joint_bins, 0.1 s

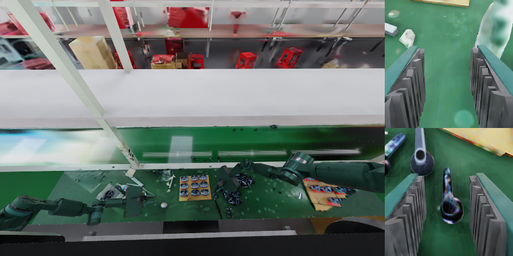R joints -64 83 58 -12 73 51 -133, 326 -188 27, -23 44 -87, 89 46 0, 25. L joints 70 61 16 -50 -46 -38 4, 255 236 72, 17 -82 -55, -98 -21 1, 25. Torso joints 170. Base. Camera 60 0 1007, 64 -2 -76, -2 -100 1

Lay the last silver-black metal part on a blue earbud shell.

129 130 131 133 127 127 125 62 128 128 128 128 128 128 128 79 128 128 128 128
